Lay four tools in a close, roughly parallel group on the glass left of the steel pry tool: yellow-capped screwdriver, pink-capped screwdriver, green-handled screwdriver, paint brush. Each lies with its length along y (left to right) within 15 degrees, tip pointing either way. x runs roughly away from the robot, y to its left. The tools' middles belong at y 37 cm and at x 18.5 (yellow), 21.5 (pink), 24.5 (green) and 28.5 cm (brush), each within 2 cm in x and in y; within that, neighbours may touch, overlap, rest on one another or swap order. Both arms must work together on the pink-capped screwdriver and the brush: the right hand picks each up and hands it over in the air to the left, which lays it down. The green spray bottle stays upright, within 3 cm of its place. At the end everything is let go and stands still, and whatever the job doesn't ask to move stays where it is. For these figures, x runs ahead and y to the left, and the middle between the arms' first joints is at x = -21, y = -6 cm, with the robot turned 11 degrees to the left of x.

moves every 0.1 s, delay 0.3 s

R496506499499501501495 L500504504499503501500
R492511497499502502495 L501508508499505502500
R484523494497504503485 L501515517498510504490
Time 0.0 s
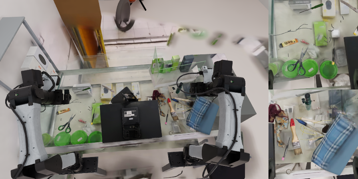C557 R585661353500589545600499503098 L407661342499588547600499504098

R478527492498505504488 L502522524497514505490
R478524493499506504493 L502522525497515506494
R480524495500508504486 L502522526497517507491
R480526496500509504486 L502521526498517507491
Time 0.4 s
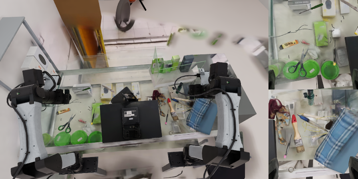C557 R580669351497592539600502502082 L407664345500589545600501498089

R478529496499509504493 L501521527498518507495
R478529495499510504486 L501523527497518508491
R477528496499510505487 L501524527497519508491
R478528496499510505492 L502523526497519508495
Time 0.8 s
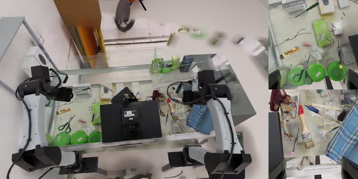C557 R574678348495593536600506499069 L408670352502591542599505485080

R478529496499510505486 L502523527498519508491
R477530497499511505486 L501522527498519508492
R478529497500510505493 L501520527498518508495
R477529497500511505486 L501519528498518508491
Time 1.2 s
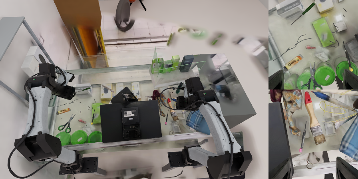C557 R565690344493595530599510492049 L408679361503593537593510466068

R477529497500511505486 L501517529499519508491
R477529498500510505492 L501516529499519508495
R482532499499509504494 L501518530499519508492
R485536501498509502494 L501520531498520508492
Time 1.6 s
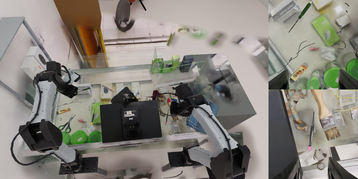C557 R557702340491596525598513485029 L408687369503595532585514450056

R488534502497507501500 L501518527498518507495
R492528503498505500500 L501520529497520508491
R497520505499504500500 L502523530497522509491
R499513505 L502518525497518507495
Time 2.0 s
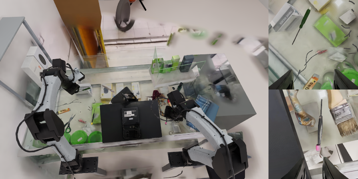C557 R552712338490597522597515479024 L408693377503596529576517437049

R500508503 L503523524496519508491
R500504501 L502524525496520508491
R501502500 L501519521496517507495
R501502499 L502524516495515506494
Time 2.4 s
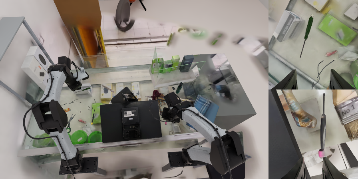C557 R550719339490597520596515475024 L408701387501597526560520423037

R502502498 L501524510494512505494
R502502498 L501523509494511504500
R502502498 L501522508494509503500
R502502498 L501519505494508502500
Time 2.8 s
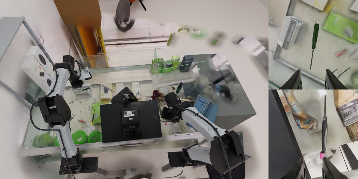C557 R550718340489597521596516475024 L408707394499597524548521415028

R502502498 L502514501494506502500
R502502498 L502512498495504501500
R502502498 L502512496495503501500
R502502498 L502513495494502500500
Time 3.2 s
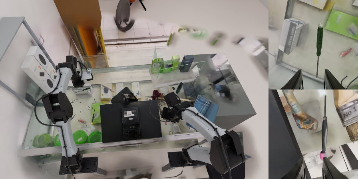C557 R550718340489597521596516475024 L408713398498598522541521411027

R502502498 L502516494493502500500
R501501498 L502518494493501500500
L502515495494501500500
L502510495495501500500
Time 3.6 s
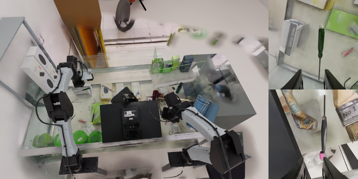C557 R550719340490597521596515475024 L408714399498598521539520410027

L502508495496501500500
L502507495496501500500
L502507495496501500500
L502507494496501500500
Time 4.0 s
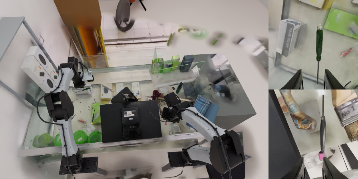C557 R551719340490597521595515474024 L408717399498598519539518410027

L502507494496501500500
L502507494496501500500
L502507494495501500500
L502507494496501500500
L502506495496501500500
L502505496496501500500
L501505495496501500500
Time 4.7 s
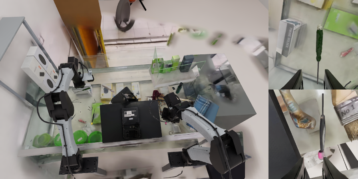C557 R551719339491597520596514474024 L408717399498598519539518410027

L501505496497501500500
L501504496497501500500
L501504496497501500500
L501504495497501500500
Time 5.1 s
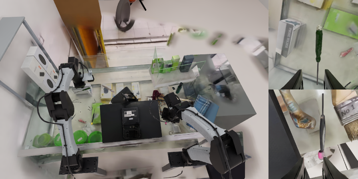C557 R551719339491597520596514474024 L408717399498598519539518410027

L501504496497501500500
L501504496497501500500
L501504495497501500500
L501504496497501500500
R501505501498500499500 L503511497496501500500
R502511501495500498500 L504517498495501500500
R504523502490500495500 L506530500494502500500
R506531504487500494500 L508540502493502500500
R505528507488500495500 L507537502494501500500
R503521509492499497500 L505530503495501500500
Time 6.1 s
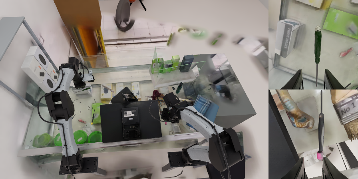C557 R551723338494599514596510474024 L409721399499599516538515409027

R501512510496499498500 L503519503497500500500
R500508509497499499500 L501514503497500500500
R500506508 L500508502
R501506505 L500507500
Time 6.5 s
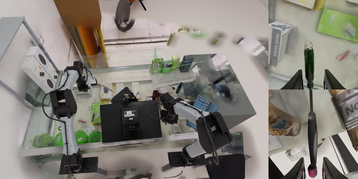C557 R552732338500600499596500473024 L410732399499599510537510408027

R502506503500499500476 L501507497497500500472
R502506503500500500476 L501508496497500500472
R504506501499500499491 L501507497497500500490
R504506499499500499493 L501507496497500500490
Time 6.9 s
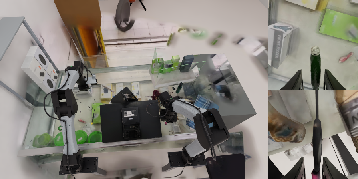C557 R552732339500600499596499473016 L410732401499599512537511408018

R504506499499500499493 L501507496497500500490
R504506499499500499493 L501507496497500500490
R504506499 L501507496497500500490
R504506499 L501507496497500500490
R504500499 L500498497498500500490
R504494499 L501489497500500500490
R504478499 L501469499503503500490
R503461500 L501448500507506500490
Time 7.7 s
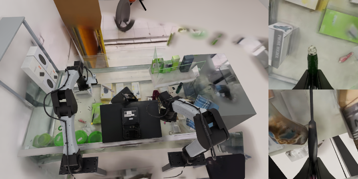C557 R552732340500600500596500473007 L410732401499599512537511408010

R502448501 L503445503509512501490
R501444501 L504446506510517501490
R502452496 L504453507510517501490
R504464491 L506465508509521500490
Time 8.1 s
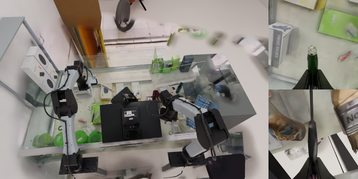C557 R552726341501600499596499473007 L410729400499599512534511407010

R504471490497499499493 L507473507508525500490
R503478492 L508480509508528500490
R502482496 L508484510508527499490
R502486497 L507486509507522499490
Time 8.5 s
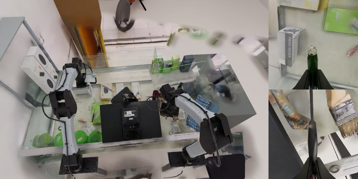C557 R552716341501600499596499473007 L411724402499599516516516403010

R501487498 L506489507506514498490
R501487500 L505493505504509498490
R500487500 L504496503503505498490
R500487501503500502493 L504499502501503498490
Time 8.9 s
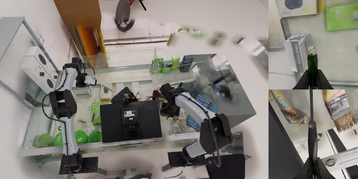C557 R552715340502600497596497473007 L412723404502598518497518402010

R500487501503500502493 L504502501501502497490
R500487501503500502493 L503504500500502497490
R500487501503500502493 L503504500500502497490
R500487501503500502493 L503504499500502497490
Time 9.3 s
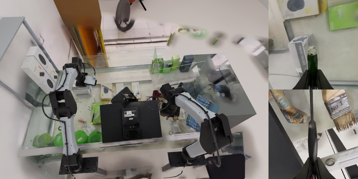C557 R552715340502600496596497473007 L412723405502598520492520402010

R500488501 L504503498
R499492500 L504502498
R499498499 L504501498
R499500498 L503500499
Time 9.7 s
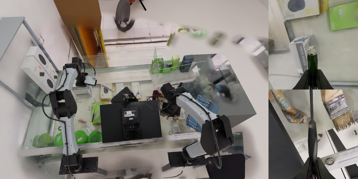C557 R553713340501600499596499473007 L412724405503598521492521403010

L503500499
L503499498
L504499498
L504499498
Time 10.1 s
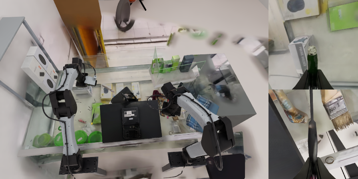C557 R553711340501600500596499473007 L413724405503598521491521403010

L503499498
L503499498
L503499498
R496499501501498501493 L504505498498501498490
R494498502504496502493 L505511498497501498490
R487496506509492505493 L504517498496501498490
R481494509515489507493 L503519499496500499490
R475495510518486509493 L503515501
R473496511519485509493 L503509503499500499490
R472496514520484510493 L503501504
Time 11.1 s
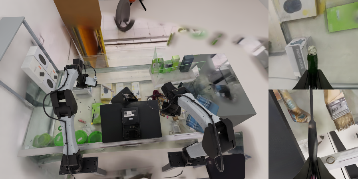C557 R551710341498600503597503477007 L413728404504598517491518402010

R471495516521484510493 L503500504
R470494518522484511493 L502500502500500499515
R469492519523483511493 L502500502500500499515
R468492519523483512493 L502500502500500499513
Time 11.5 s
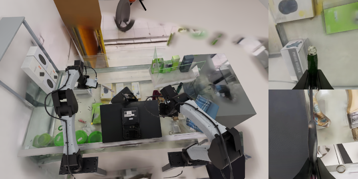C557 R544707342487597519599515493007 L413732404504599515491516402010

R467490520524483512493 L502501500
R467489520524483512493 L502492499501500499500
R466487520525483513493 L501483497503500499500
R468486519523484512493 L502469494505500498500
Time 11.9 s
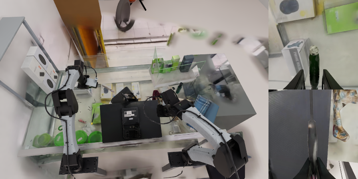C557 R537706344474590534596524511007 L413732405504599516491516402023

R470485518522486511493 L503455491508500497500
R471484517520487511493 L504441491510499496500
R477486513516490509493 L504443497511499496500
R477486512517489509493 L513446494512497491500
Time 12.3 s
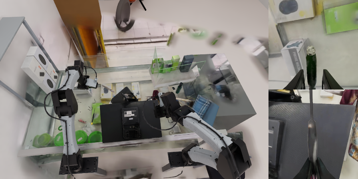C557 R529704347458579545590530532007 L413731402504599515491516402023

R475485513519488510493 L521456484510495485500
R476487511518488510493 L523465481508495484500
R473484512520487511493 L529463482509493480500
R470482513522485512493 L533461485511492476500
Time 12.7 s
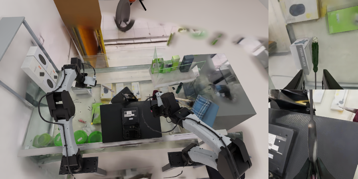C557 R525702349450571549585531542007 L415719400507597523492523403023

R474484511518488510493 L527466489509494480500
R472485511519487510493 L529464488509494478500
R471483511521485511493 L533464487510494476500
R475486509518488510493 L528470486508495479500
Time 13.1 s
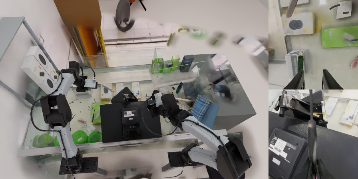C557 R519700352438559552576531557007 L423714390524594526503526403023

R475485508519487511493 L530465486508495477505
R473481509522486512493 L533462488509494475505
R477483508519488510493 L528468489508496479500
R477482508520487511493 L531465486507496477500
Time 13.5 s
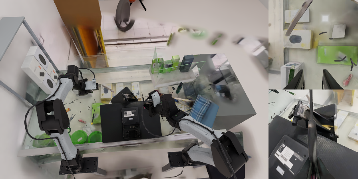C557 R514699353430549552569528567007 L430711386536588531512528405024

R475479507522486512493 L534462486508496474500
R479482505519488511493 L528467487507497478500
R479483504520487511493 L531464485507498476500
R478479504522486512493 L533462485507498474500
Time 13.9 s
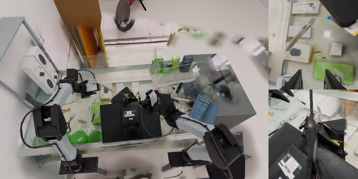C557 R506696356419534548557523579007 L438707380552578536524528407028

R482481503519488510493 L527467486506498479500
R481480504520488511493 L530464484506499477500
R480473506523487513493 L532460485507498474500
R483474506520489511493 L526466486506499478500
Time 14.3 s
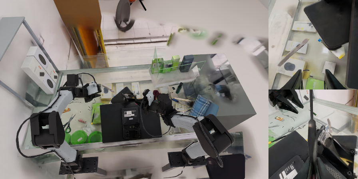C557 R501697357412524541546517587007 L446704373564566539532523408028

R487476504518491510493 L529463484506500476505
R490476501516493509493 L531459485507500475505
R492481501513495507493 L525464485506500478500
R495488501510497505493 L528461483506501477500
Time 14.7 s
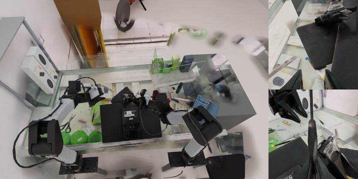C557 R496694358407512535536510593007 L454700368574552541538518409030

R498490500507498504493 L529457483507501475500
R498491500506498504493 L524462484507501478500
R498493500505499503493 L528459482507502477500
R499494501504499503493 L528455483507501475500
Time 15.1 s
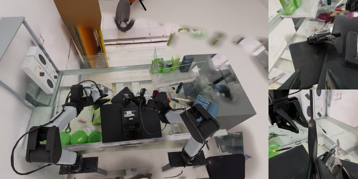C557 R495691358406506532532505594007 L462697362582539542541511410032

R499495501504499503493 L524458484507501478500
R499495501504499503493 L527458488508501480500
R499495502504500503493 L525458496509499483500
R499495502504500502493 L524464499508498485500
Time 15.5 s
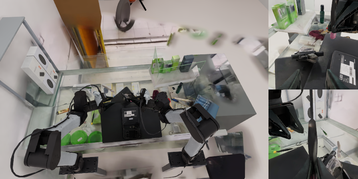C557 R494691358405505531531504595007 L472694355589522540541499409032

R499495502504500502493 L520473500506498488500
R499496502504500502493 L514478502504497490500
R499496502503500502493 L508480502505496492500
R499496502503500502493 L506482504505496494500
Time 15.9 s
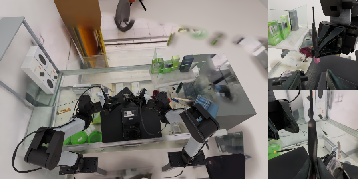C557 R494690358405505531531503595007 L480687353592510538538498408032

R499496502503500503493 L505485505505496495500
R499496502503500502493 L505487506504497496500
R499496502503500502493 L506486507504497497500
R499496502503500502493 L507484508505497497500
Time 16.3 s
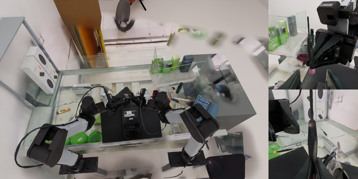C557 R494690358405505531531503595007 L485685353592505538538496408032

R500497502503500502493 L507481508506498496500
R500497502503500502493 L505481508506498496500
R500497501503500502493 L502481507506497496500
R500497501503500502493 L500480506507497496500
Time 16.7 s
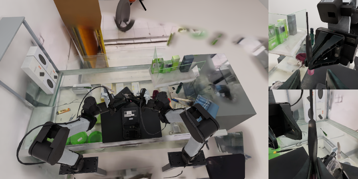C557 R494690358405504531531503595007 L487687353592506538539495408032

R500497501503500502493 L500479505507498496500
R500497501502500502493 L500479505507498496500
R500498501 L500480505506498496500
R500498501 L500480505506498496500
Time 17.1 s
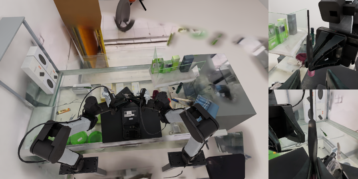C557 R494690358405504531531502595007 L487687354592506539539495408032

R500498501 L500480505506498497500
R500498501 L500480505507498497500
R500498501 L500480505507498497500
R500498501 L500480505506498497500
R500498501 L500480505506498497500
R500498501 L500480504506498497500
L500481504506498497500
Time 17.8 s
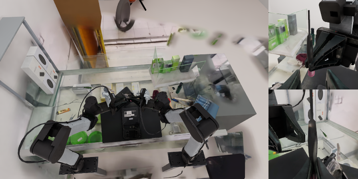C557 R494690358405503531531502595007 L487687354592506539539495408032

L500481504506498497500
L500481504506498497500
L500481504506499497500
L500481504506499497500
